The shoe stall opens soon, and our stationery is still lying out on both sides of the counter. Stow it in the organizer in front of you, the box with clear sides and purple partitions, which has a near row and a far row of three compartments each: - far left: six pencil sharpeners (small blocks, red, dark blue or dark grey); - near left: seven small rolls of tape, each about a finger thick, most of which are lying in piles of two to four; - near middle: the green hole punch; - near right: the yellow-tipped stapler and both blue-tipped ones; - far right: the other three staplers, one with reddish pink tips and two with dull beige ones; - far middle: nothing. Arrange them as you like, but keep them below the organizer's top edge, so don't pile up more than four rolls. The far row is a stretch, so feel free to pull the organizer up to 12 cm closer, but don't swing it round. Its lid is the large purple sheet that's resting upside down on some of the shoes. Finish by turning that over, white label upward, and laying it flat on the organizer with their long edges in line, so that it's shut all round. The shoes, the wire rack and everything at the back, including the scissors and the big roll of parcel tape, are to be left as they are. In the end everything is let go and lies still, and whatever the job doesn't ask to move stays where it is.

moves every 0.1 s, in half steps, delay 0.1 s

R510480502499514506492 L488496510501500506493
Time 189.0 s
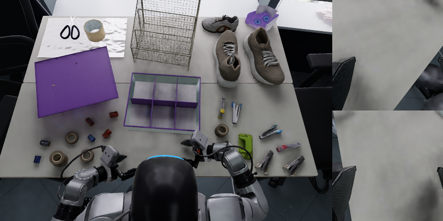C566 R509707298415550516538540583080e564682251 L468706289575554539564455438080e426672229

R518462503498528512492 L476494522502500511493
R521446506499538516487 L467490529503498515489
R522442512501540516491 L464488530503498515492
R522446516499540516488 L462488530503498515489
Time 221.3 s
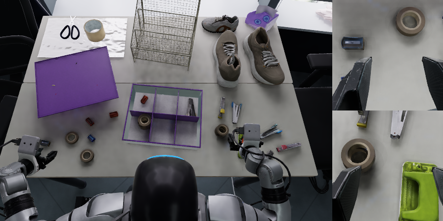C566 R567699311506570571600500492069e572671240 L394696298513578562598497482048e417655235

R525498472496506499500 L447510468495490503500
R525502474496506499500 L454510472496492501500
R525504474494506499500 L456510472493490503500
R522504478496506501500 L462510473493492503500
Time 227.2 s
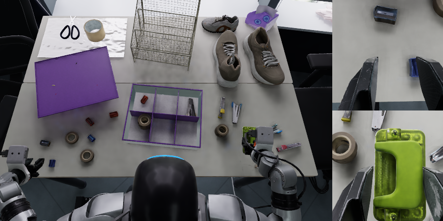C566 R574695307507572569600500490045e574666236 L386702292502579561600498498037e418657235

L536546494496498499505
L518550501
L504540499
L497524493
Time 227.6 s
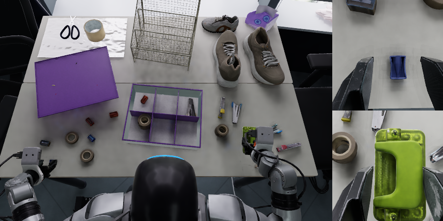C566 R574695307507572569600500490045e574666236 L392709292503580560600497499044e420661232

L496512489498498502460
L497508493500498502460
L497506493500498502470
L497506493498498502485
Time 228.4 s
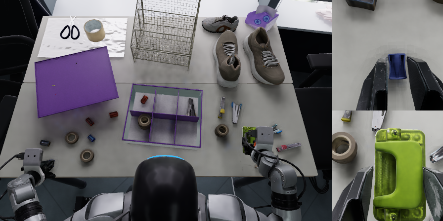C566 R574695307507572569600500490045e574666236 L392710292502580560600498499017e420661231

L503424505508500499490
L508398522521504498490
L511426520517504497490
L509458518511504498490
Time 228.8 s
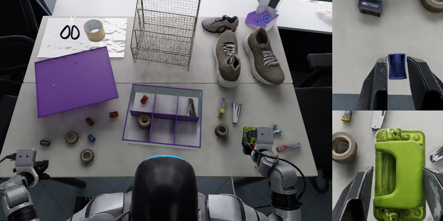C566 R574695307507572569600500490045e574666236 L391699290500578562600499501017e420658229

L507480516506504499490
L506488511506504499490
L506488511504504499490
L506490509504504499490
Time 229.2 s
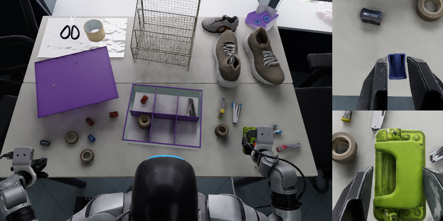C566 R574695307507572569600500490045e574666236 L391697291501577563600498500017e420657229

L505492507
L501494504
hold
hold
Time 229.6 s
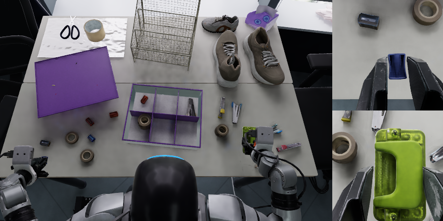C566 R574695307507572569600500490045e574666236 L392696292502577564600498499017e420657229

hold
hold
R477496506504496503490 L523498518502504500490
R453494514508490503490 L548498537502510500490
R436492519509488506490 L566498550502512500490
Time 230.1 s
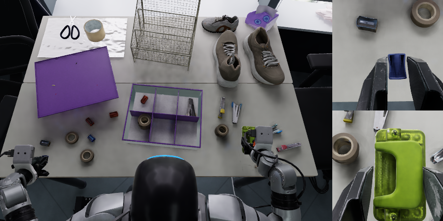C566 R572694308505571570600501492045e574666237 L394696294503576565600498498017e419657229

R451496512505490505490 L551504531498510500490
R450496509505490505490 L549504531496510499490
R445498513505490505490 L556502538498510500490
R432494518507488505490 L567502546498512500490
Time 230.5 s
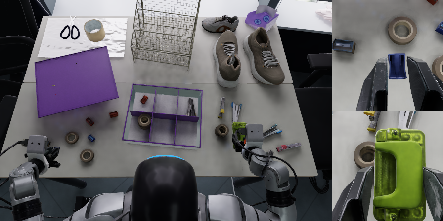C566 R562692312498567574600503499045e573669240 L404694303507575566600499490017e419659233

R449498511503492505490 L552506529498510500490
R450500509503490505490 L550506529498510502490
R443498510505490505490 L557506536498510500490
R432494516509488506490 L569504547498514500490
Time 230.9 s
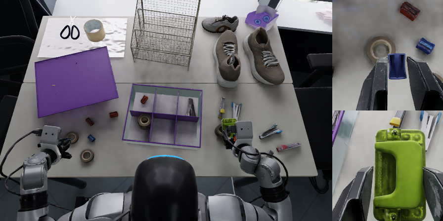C566 R553691315493564577600505505045e573670244 L413694310511573567599499484017e418661238

R448498509505490505490 L550508529496510499490
R450500509503490505490 L550510527496510501490
R443500510505490505490 L557508534498510502490
R430496514507488507490 L569502545498514502490
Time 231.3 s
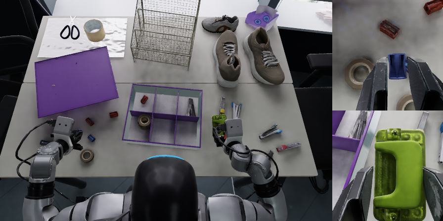C566 R544689318488560579599506511045e572672248 L423693318516573567597499478017e417662246

R448500509503490505490e494506523 L550508527496510501490
R450500507502492502490e493504529 L548512525493510503490
R442502508501492504490 L555510532495510505490
R427498512503492509490 L570506543497510504490
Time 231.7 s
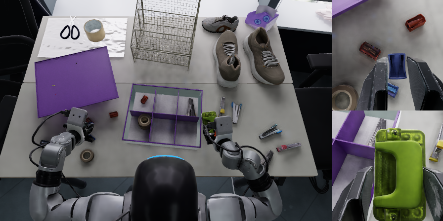C566 R535688320482557580598508516045e570674254 L433692325519572566596501471017e418664254

R446502505499494506490 L550514525493506503490
R449504503 L549514523493506505490
R442504504497498506490 L555510532495508505490e519500554
R428500508497498508490 L570506543497510506490e527500566
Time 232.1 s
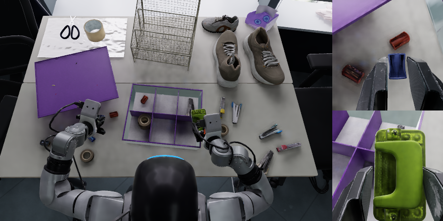C566 R527688322480556580598511517045e567677260 L441693330520573565595502468017e421666263

R449504503495498505490 L550510527495508505490
R447506501495498503490 L552510527495508505490
R441506502497498506490 L559508533495508507490
R426500505499496508490 L572502543499510506490
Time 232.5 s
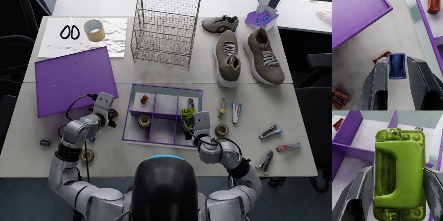C566 R515688323476557578597516518045e560680268 L452693338523574563593503463017e426666273

R452500506e470504529 L546506528499506508490e525488541
R453500504500498502490e471500527 L541506532498506510490e526482539
R444500504499498504490 L558500539499508508490
R432498506499498506490 L575496548501510506490
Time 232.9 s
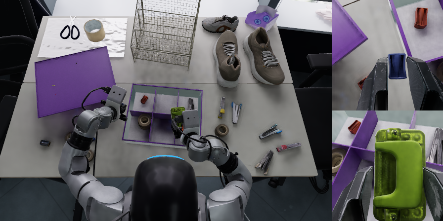C566 R506688324475558578597519517045e554681273 L462693344524576560591504459016e432665281

R451498504 L547500535503506509490
R453498504500498502490 L542498536503506509490
R442496504501498504490 L556494542503508509490
R449516501497508504490 L547516535498504510490
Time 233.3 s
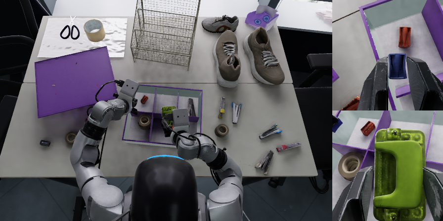C566 R498688325473558577596522517045e547683275 L472694350525577559589506455000e439664288

R474540495494518499490 L517544517494498513500
R491552492495524495490 L503556507491496515500
R500500500500500500490 L500500500500500500500
R500500500500500500490 L500500500500500500500
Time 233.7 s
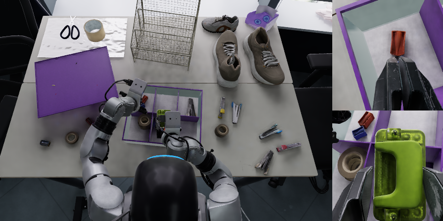C566 R496695325482562576598521505045e541685274 L473702351520581555590507457000e444664291

R494496497 L508492501
R485502493 L515496505
R488494498 L511490504504504503500
R487492496 L513488504506504503500
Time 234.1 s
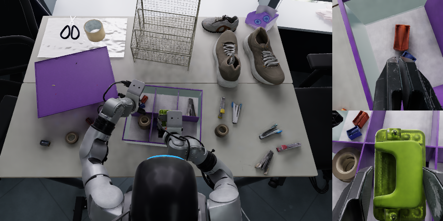C566 R498696325483563576598521504045e541686274 L472703350520582554591505459000e443665290

R475502490504500501490 L513488504506506503500
R462512485506506499490 L513486506506506503500
R470528485502514498490 L511488506
R486536487499518496490 L505492505
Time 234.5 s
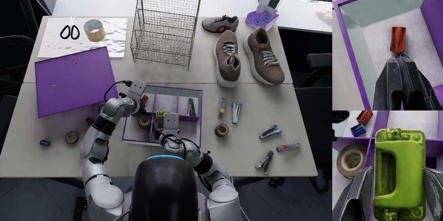C566 R494698323485563576598522501045e539687273 L473702350521581554590506457000e444664291

R494524491499512496514 L502496502
R495514493499504496505
R495500495
R491498494
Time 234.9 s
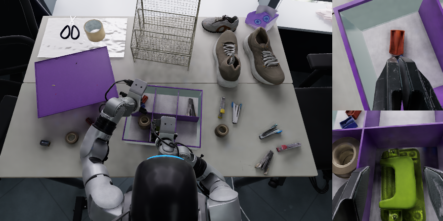C566 R494702323493564577598519493051e536689271 L473701351521581555590507457000e444664291

R491498494
R489498494
R492496497
R494496497
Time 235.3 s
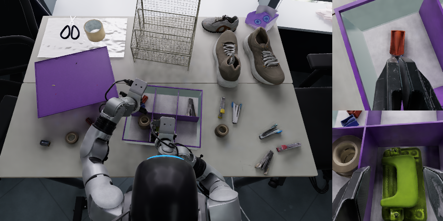C566 R494702322492564577598519494050e536689271 L473701351520581555590507457000e444664291

hold
R499468506506486503500
R500436514511472504500
R507408516513464504500e532470538
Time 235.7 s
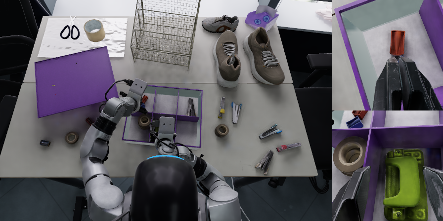C566 R494697323486561578598520502050e537687273 L473701351520581555590507457000e444664291

R513398508513462506500e535462543
R542432501507486505500
R569470498503510505500
R576494495501524504500
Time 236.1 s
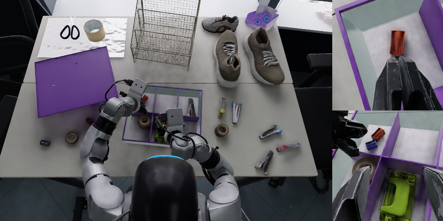C566 R499685324476556579597522514050e544683276 L473701351520581555590507457000e444664291

R580498498504526503500
R582500498504528503500
R587504499504528503500e556496461
R560498503504520503500e543492475
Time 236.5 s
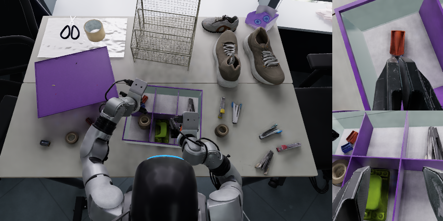C566 R511686323486556582597522501050e550685271 L473701351520581555590507457000e444664291

R559498502504520503500
R567502500503522505500
R588506497504528503500
R561498501504520503500
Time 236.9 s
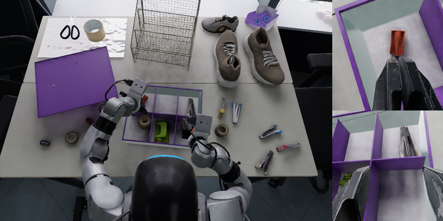C566 R524688322498555583596523487050e557684263 L473701351520581555590507457000e444664291

R560496503506520501500
R573500501506522501500
R592506496504528501500
R563498501504520501500
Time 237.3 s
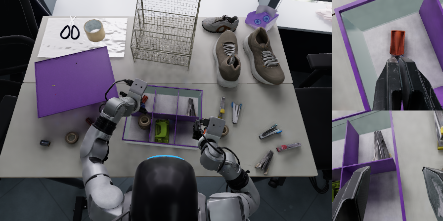C566 R536690321507555583594524476050e561683256 L473701351520581555590507457000e444664291

R563496501506520501500
R574500497506524501500e523482461
R593506492504530499500e525480452
R565498497504522499500
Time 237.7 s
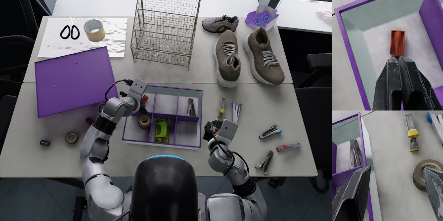C566 R545691320516554583591525466050e564682250 L473701351520581555590507457000e444664291

R566498495500524500500
R579500491496528497500
R577506489494528499500
R580506486492530499500
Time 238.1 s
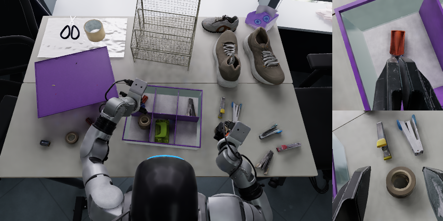C566 R557692318529555579584524452050e566680245 L473701351520581555590507457000e444664291

R586506483490534498500
R576504485492530497500
R576504483492532497500
R583506480490534496500
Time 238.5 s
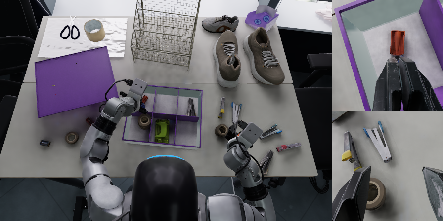C566 R568694315541558570575521438050e568678244 L473701351520581555590507457000e444664291

R574504481490530498500
R577504479490532498500
R583504476490534498500
R575502479492530497500
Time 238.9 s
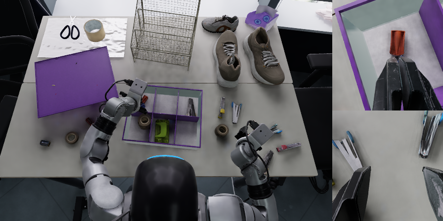C566 R580696312553562557563516424050e568677244 L473701351520581555590507457000e444664291

R577502477492532497500
R584502474490534496500
R575500479490530496500
R575498479492530497500
